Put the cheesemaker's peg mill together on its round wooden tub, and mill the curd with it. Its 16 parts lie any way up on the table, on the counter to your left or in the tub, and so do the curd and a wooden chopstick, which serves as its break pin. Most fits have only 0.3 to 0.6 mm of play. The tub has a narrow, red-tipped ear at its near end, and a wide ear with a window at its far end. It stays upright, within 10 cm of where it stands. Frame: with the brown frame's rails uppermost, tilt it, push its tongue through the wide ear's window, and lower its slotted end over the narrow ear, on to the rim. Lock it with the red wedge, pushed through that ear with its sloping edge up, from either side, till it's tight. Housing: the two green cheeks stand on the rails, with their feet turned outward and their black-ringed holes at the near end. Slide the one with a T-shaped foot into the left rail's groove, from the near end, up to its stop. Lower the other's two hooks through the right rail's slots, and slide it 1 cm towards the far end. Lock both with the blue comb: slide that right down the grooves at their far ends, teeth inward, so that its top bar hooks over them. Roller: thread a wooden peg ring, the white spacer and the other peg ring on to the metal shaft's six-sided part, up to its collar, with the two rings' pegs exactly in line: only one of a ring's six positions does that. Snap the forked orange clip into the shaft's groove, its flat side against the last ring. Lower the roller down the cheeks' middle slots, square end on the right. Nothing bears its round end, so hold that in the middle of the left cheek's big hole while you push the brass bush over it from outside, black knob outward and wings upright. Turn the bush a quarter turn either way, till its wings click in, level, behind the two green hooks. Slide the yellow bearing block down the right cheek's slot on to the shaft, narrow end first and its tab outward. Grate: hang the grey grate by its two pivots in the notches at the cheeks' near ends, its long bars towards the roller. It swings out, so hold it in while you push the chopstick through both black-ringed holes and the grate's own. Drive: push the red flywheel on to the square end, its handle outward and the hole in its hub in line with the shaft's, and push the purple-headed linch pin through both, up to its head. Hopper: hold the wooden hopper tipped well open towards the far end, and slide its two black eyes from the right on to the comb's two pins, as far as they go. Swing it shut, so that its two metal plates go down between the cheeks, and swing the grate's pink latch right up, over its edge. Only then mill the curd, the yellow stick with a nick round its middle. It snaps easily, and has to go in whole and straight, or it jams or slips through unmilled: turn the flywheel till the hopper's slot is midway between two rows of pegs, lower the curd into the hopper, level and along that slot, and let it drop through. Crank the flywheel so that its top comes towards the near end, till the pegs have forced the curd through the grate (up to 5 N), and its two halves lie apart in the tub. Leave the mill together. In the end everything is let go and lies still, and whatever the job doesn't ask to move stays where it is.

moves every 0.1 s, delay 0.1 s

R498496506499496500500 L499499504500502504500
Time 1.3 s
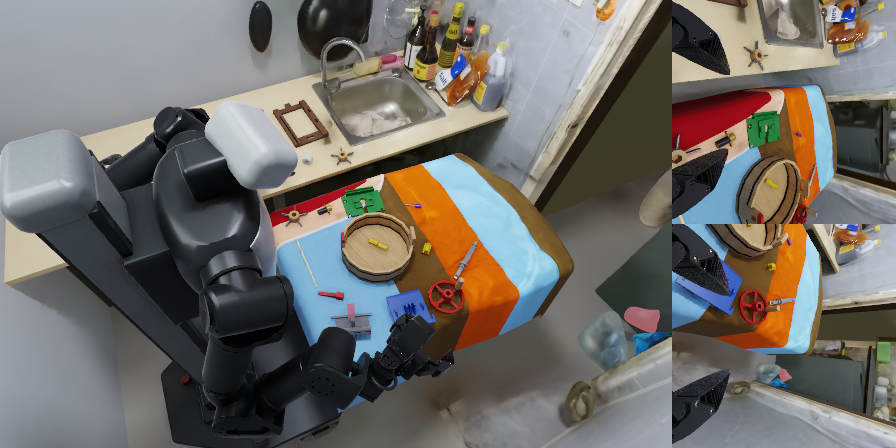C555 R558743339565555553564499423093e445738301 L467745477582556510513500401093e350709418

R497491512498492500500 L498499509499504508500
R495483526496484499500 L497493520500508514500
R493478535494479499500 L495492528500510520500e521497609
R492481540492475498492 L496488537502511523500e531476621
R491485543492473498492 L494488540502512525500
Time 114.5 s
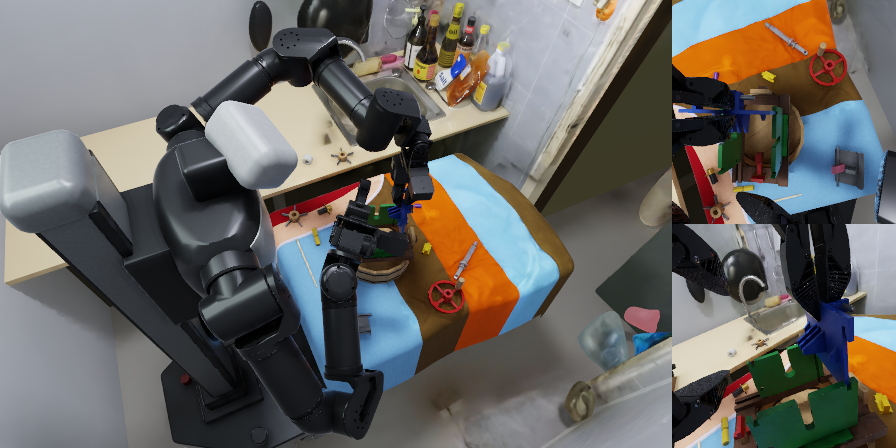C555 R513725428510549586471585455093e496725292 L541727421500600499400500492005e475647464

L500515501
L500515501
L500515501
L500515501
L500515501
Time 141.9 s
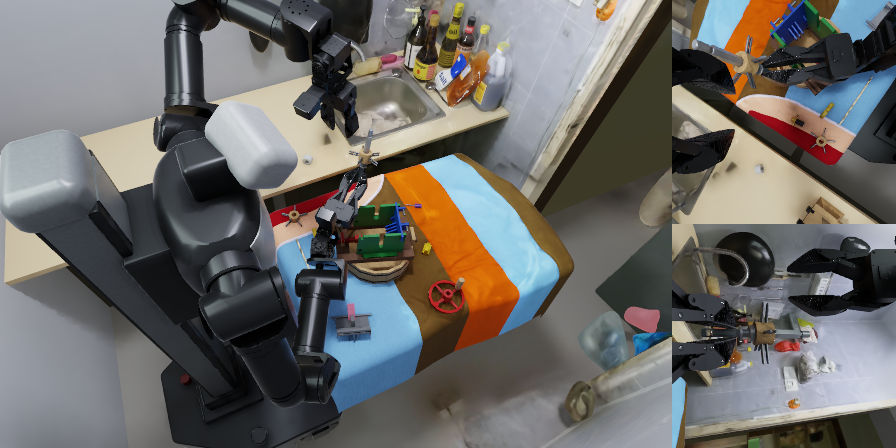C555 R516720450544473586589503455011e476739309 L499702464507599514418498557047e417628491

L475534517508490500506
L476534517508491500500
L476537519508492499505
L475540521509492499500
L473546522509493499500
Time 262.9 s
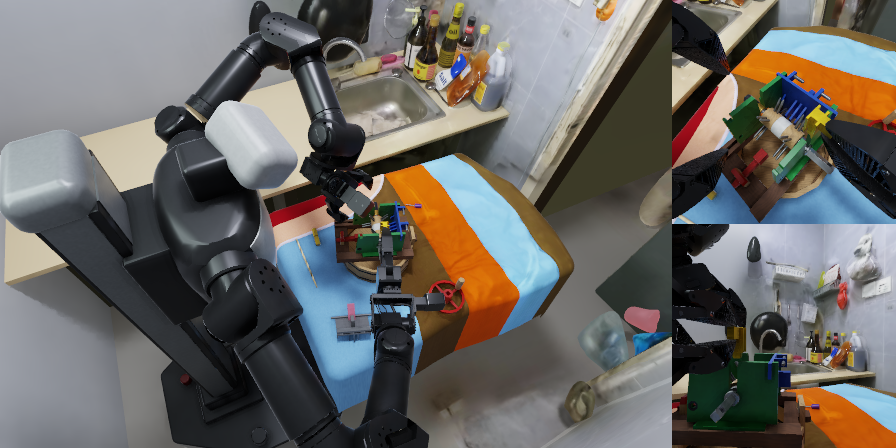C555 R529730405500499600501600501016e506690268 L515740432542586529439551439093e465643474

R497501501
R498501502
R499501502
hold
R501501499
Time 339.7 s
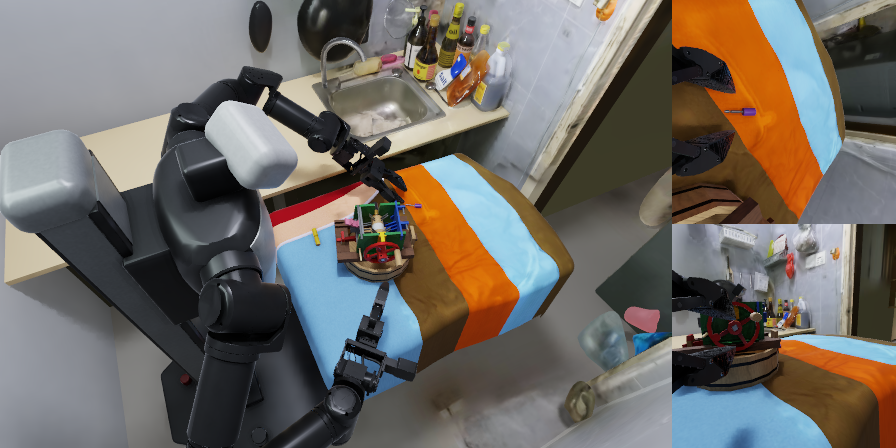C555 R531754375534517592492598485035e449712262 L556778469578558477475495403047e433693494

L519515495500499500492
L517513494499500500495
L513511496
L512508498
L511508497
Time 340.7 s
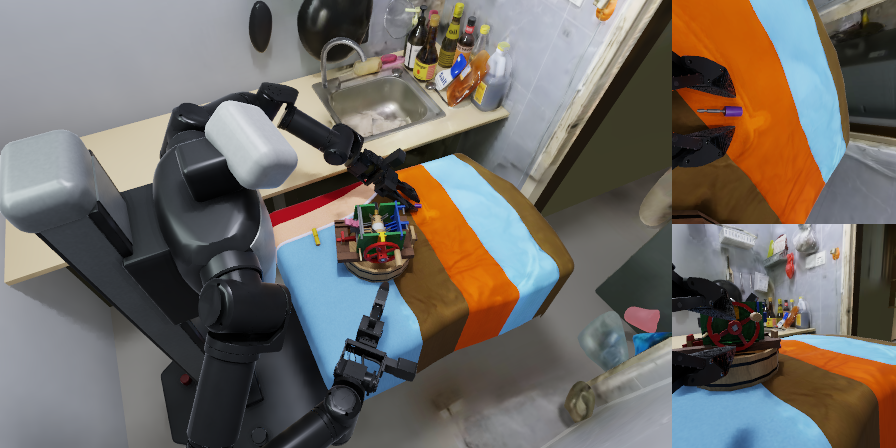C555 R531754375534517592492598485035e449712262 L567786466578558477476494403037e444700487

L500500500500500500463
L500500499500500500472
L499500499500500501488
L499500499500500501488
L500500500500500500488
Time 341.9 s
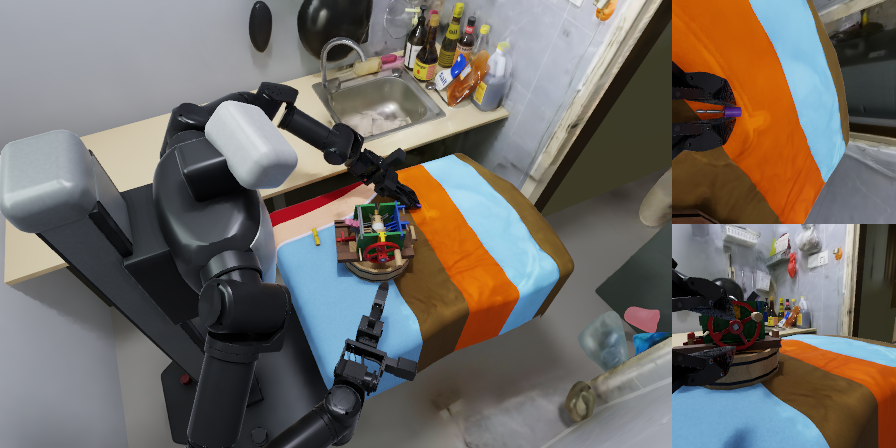C555 R530754375533518593496598483035e450712262 L566785466578558477476494403013e444699487

R507487504493494479500 L495467501
R509485504492493474500 L502458495496507500490
R507484505492492473500 L509453487492513500490
R507484504492492474500 L512447480490517499490
R507485505492492474500 L509446474488520500490
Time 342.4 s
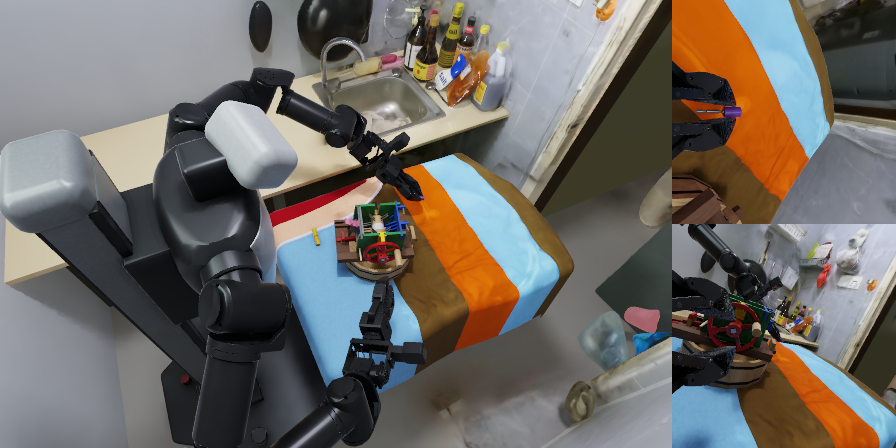C555 R533748377529518594537589472035e454711261 L566768461573557462463486408013e443691491

R507486504492492474500 L503448468486520501490
R507485505492491474500 L500448466486520501490
R506486504493491474500 L494453463485520502490
R506486504493492474500 L491454461484519502490
R505488504493492474500 L486458459483518503490
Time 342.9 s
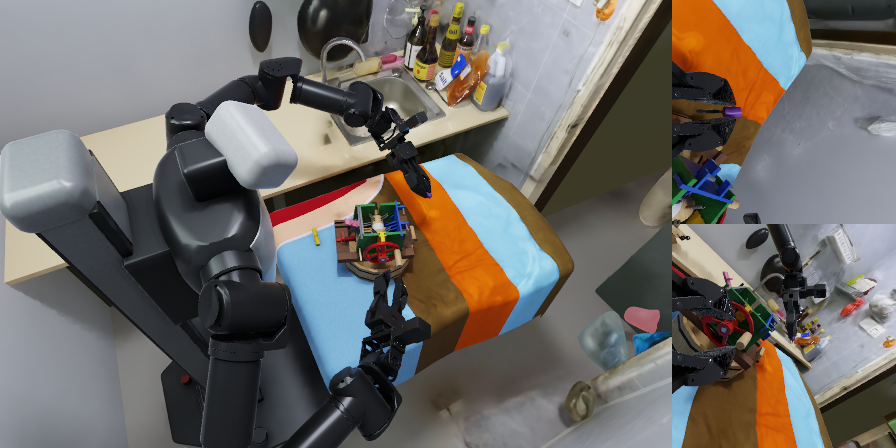C555 R535742379523519595577557470035e460709259 L564743442550543424433463435013e452684488

R504488505494491473500 L484461458483518503490
R505489505494491474500 L480464457482518502490
R505490505494491474500 L478466456482517502490
R505489504494490473500 L474470456482516502490
R505491503494490474500 L472472455482516502490
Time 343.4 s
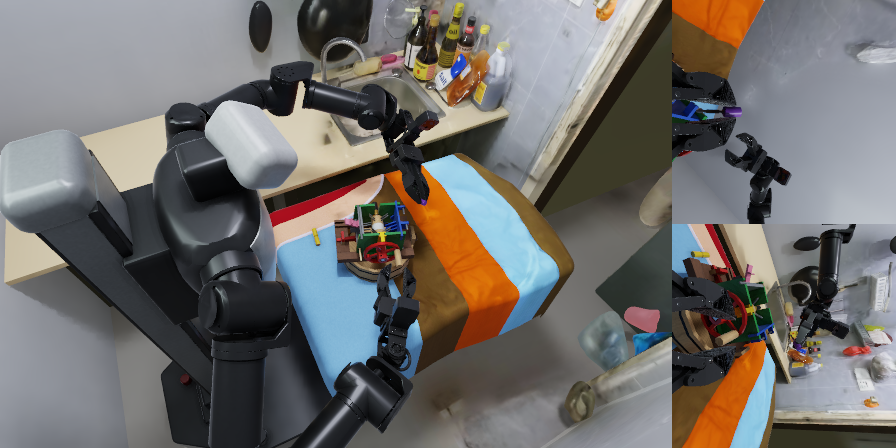C555 R537736381517520597598510481035e465707258 L553723420520515403420445475013e460685482

R506491503495491474500e511503503 L469477457484514501490
R506491504496491474500e511504504 L469479457485513500490
R506490504496491474500 L475485469489510500490
R506490503496490474500 L483490478493507500490
R506490503496490474500 L492495491497503500490
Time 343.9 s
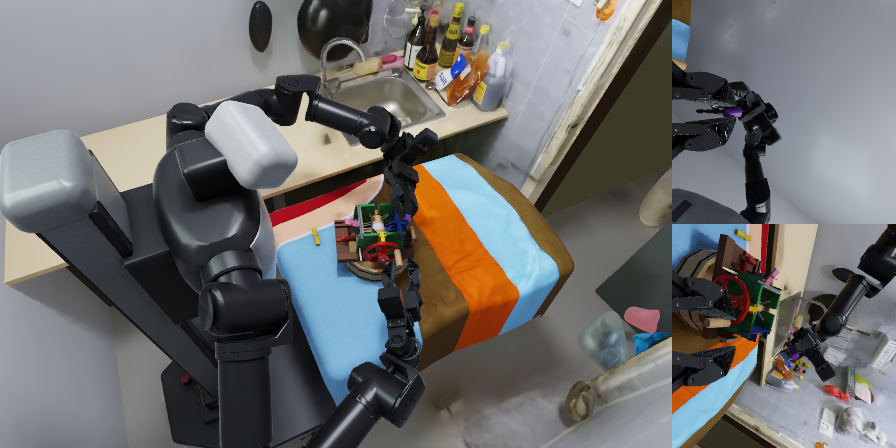C555 R538731383509522597592462500035e471707260 L540713401498492400419442506013e462689479

R507491503496490474500 L497498496
R506491503497490473500 L499498500
R507491503498490473500
R508491503498489474500
R508490504498489474500
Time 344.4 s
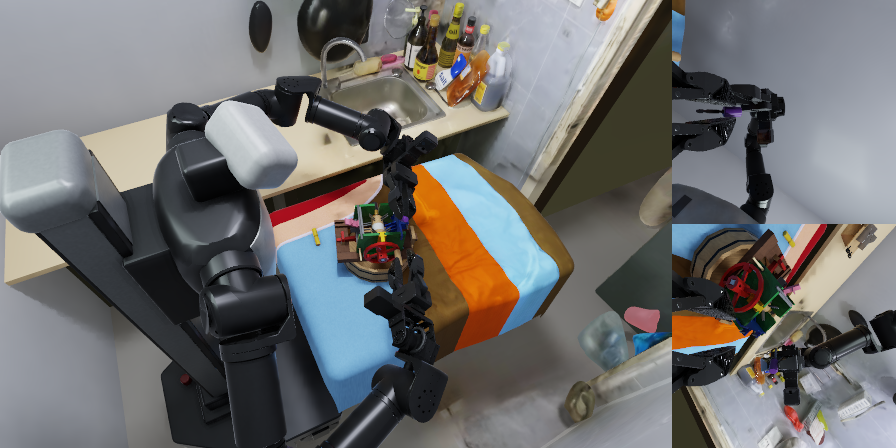C555 R539727385501525597562424519035e480708263 L538713399496490401419442509013e462690479

R508490504499489474500
R508489504500489474500
R509489503500489474500
R508488503500489474500
R508488504501488475500
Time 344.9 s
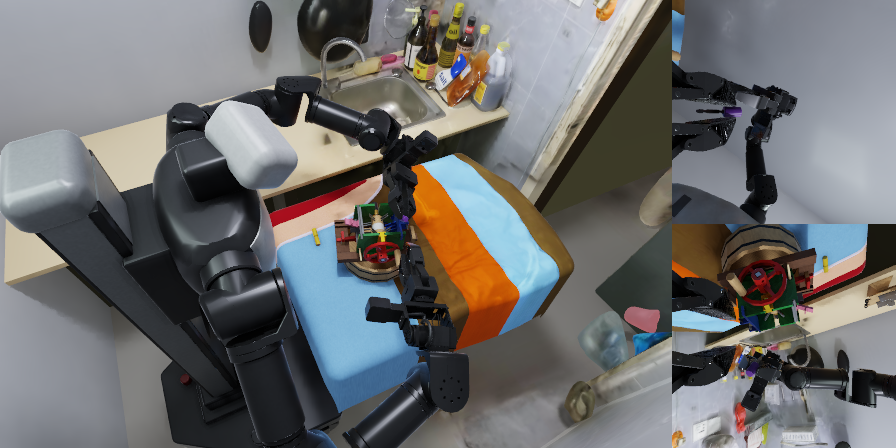C555 R540724386492529596515406529035e491711270 L538712399496490401419442509013e462690479

R508488504502487475500
R509487504502488475500
R509486505503488475500
R508485505504487474500
R509484504504487475500e524500530
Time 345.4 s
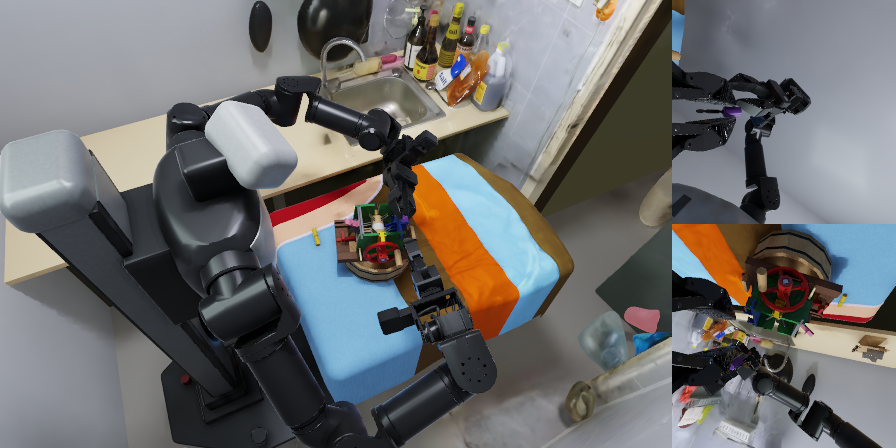C555 R541721388482533593465410525035e502713282 L538712399496490401419442509013e462690479

R509483504505487475500e521488513
R508484503505486475500
R504487503504483473500
R503487502505481471500e510467477
R501487502506479469500e508461471
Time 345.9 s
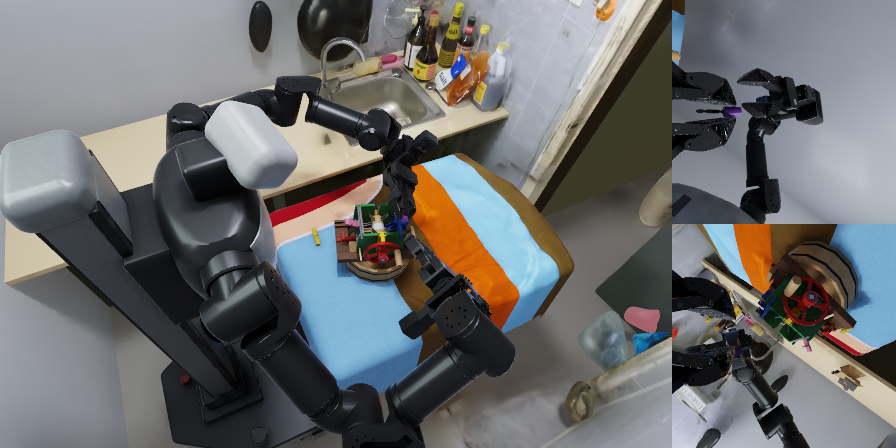C555 R544716390475534591430429507035e510709287 L538712399496490401419442509013e462690479

R497493499504478469500e507464475
R495499500503480473500
R498497502505482477500
R499495502506482479500
R501495502507483479500
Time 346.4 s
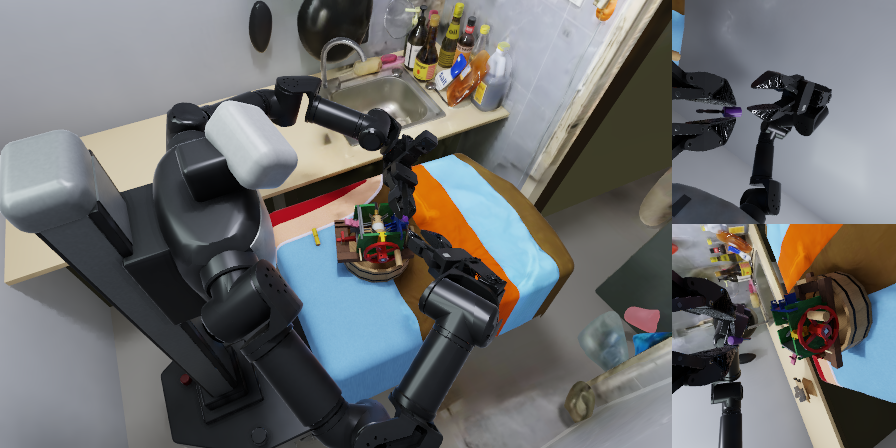C555 R545712391462539584408471472035e513698280 L538712399496490401419442509013e462690479

R502495503508483479500
R501495503508482480500e508492505
R502495503509482481500e510491507
R504496500509483481500
R503496502510483482500
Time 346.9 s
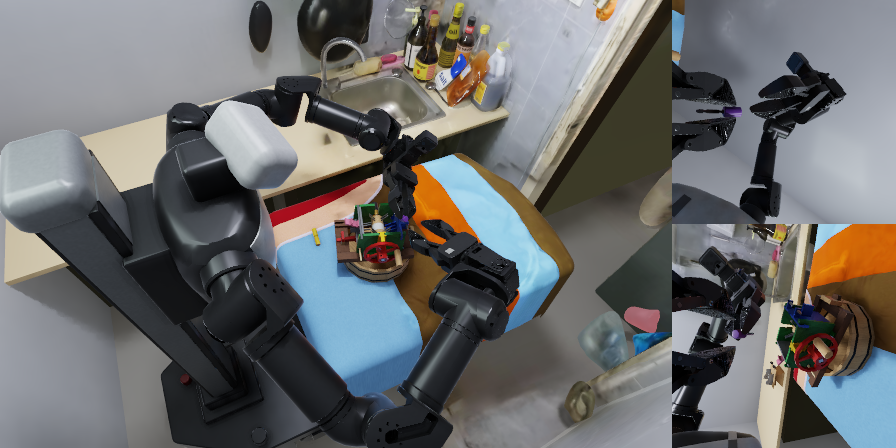C555 R545709392451543576420512441035e516696283 L538712399496490401419442509013e462690479

R502495503511482482500
R502495503511482483500e514492518
R503495503510484484500e515486516
R504498500506489488500
R503498501505492492500
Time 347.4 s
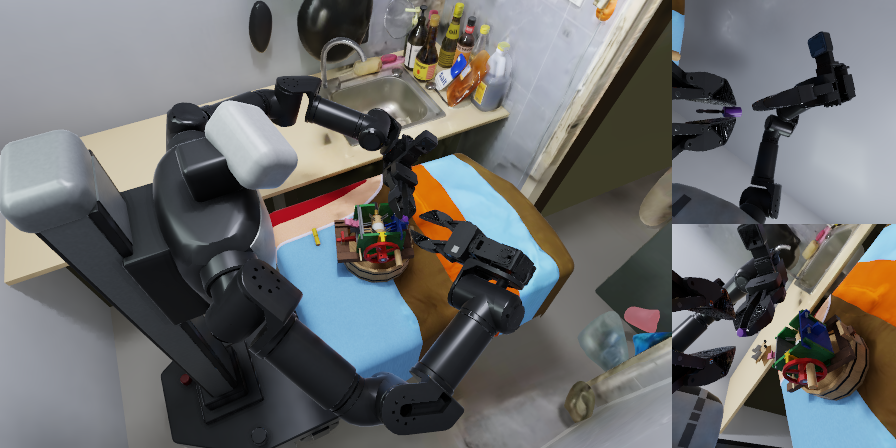C555 R545707393442546567450545426035e521695292 L538712399496490401419442509013e462690479

R502499501502496496500
R502499500
hold
hold
hold
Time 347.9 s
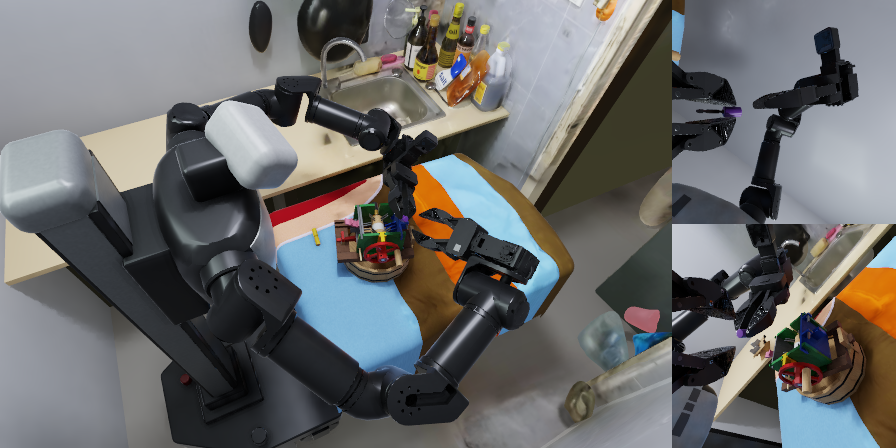C555 R545707394441548566456549425035e523693294 L538712399496490401419442509013e462690479

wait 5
R495504505501499500500
R490508511
R487511514e501494498
R487511514e502490496
R490510509
R491507508
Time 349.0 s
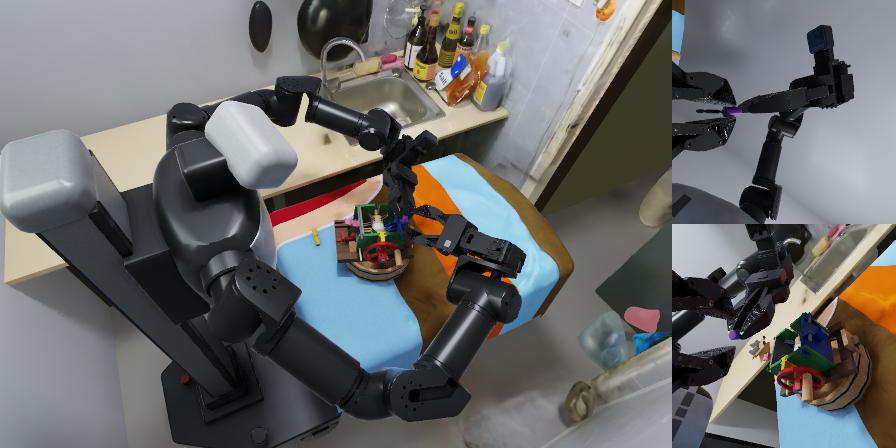C555 R541710399441547566456550425035e524692294 L538712399496490401419442509013e462690479

R496504504
R498502501e501496499
R499502500500500499466e501496499
R500501500500500499466
R500500501500500500475
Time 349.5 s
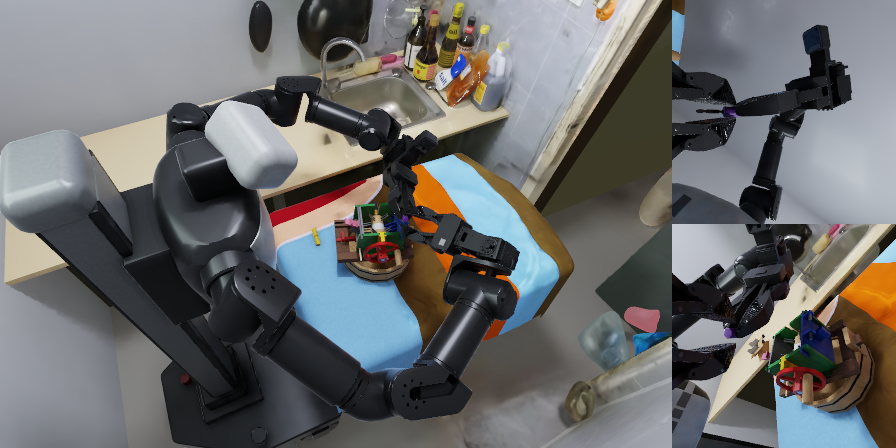C555 R539712400441548565457550425020e524691293 L538712399496490401419442509013e462690479

R500500500500500500488
R500500500500500500488
R500500501500500500488
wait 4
L500501499500500500514
L500500499500500500511
L500500499500500500509
hold
